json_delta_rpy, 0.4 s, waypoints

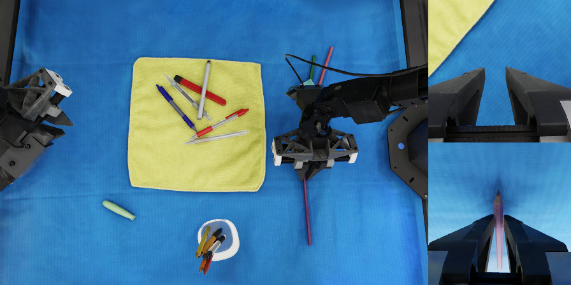R -50 -193 23, -42 -3 -91, 4 -100 1, 7. L 3 252 167, 0 -37 -93, -68 68 -27, 17. Camera -162 4 791, 22 -1 -98, 1 -100 2

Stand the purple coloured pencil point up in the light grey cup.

{"right": {"position": {"x": -33.5, "y": 43.6, "z": 97.2}, "rotation": {"roll": 17.8, "pitch": -2.5, "yaw": 21.8}, "grip": 0.00}, "left": {"position": {"x": 0.0, "y": 0.1, "z": -0.1}, "rotation": {"roll": 0.1, "pitch": 0.0, "yaw": 0.0}, "grip": 0.26}}
